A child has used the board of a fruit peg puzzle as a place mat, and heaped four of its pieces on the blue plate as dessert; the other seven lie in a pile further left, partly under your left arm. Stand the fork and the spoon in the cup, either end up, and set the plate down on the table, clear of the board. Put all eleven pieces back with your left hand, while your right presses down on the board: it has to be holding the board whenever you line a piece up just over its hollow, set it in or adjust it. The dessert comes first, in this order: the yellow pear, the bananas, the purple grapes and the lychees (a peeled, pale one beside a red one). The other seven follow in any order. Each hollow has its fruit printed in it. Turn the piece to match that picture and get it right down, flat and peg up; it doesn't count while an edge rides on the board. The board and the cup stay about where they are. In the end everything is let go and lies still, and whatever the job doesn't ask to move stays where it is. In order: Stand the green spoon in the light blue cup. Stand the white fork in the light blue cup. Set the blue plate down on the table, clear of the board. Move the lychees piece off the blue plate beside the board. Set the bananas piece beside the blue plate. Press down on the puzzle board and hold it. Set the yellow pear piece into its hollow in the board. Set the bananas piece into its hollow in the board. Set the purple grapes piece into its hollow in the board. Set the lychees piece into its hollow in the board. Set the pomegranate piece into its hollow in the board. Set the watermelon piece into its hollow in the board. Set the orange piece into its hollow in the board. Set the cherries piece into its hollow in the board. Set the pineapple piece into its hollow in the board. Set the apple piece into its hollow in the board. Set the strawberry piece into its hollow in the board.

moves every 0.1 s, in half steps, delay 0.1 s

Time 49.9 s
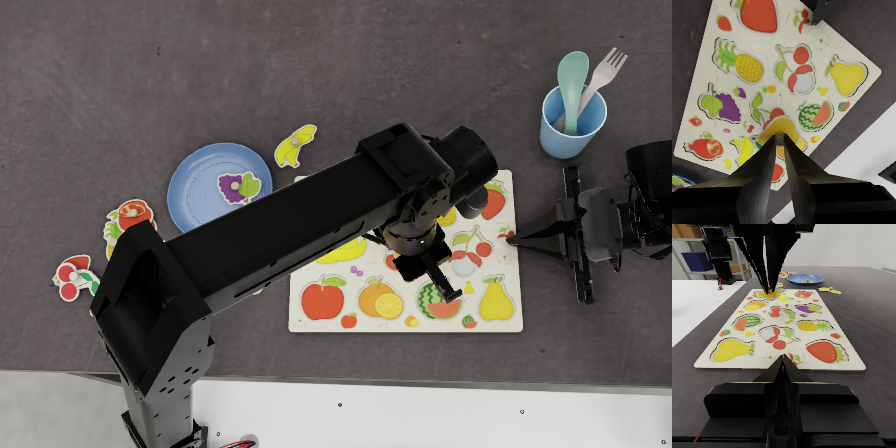C569 R526710314407537502502500600000 L497698306499600501542501409010

R506516500497502490500 L593512453497604497490
R506516500499502490500 L587518454498592499490
R506516500500502492500 L570526461496570499490
R506516500500502492500 L556532469496552499490
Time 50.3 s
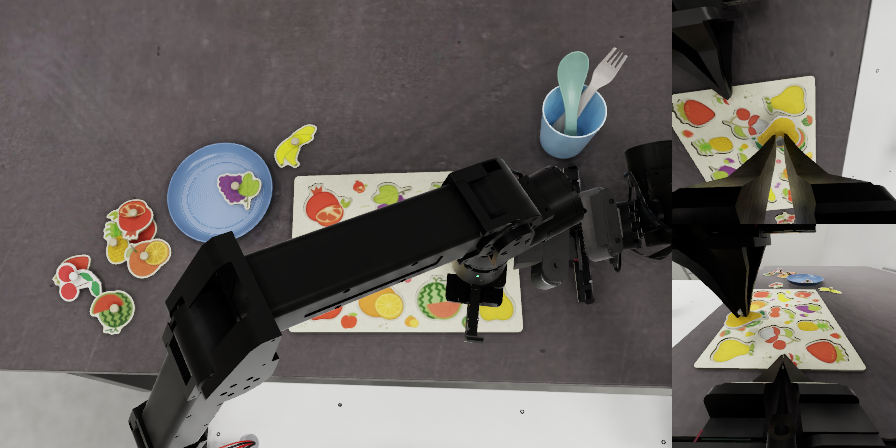C569 R526710314407537502502500600000 L512700299499600502486501401010

R504516501499502490500 L530530482496528499490
R506516500499502490500 L515526488497512497490
R506516500499502490500 L511514493497504495490
R506516500499502490500 L509508494497504497490
